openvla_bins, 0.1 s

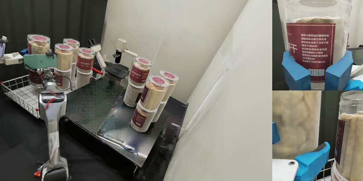R -616 -188 982, -59 -56 58, 75 -11 65, 108. L -607 -222 937, 64 -34 69, 73 54 -41, 108. Camera 800, 29 -81 -51

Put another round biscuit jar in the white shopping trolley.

125 129 132 128 127 128 181 125 129 132 128 127 127 181
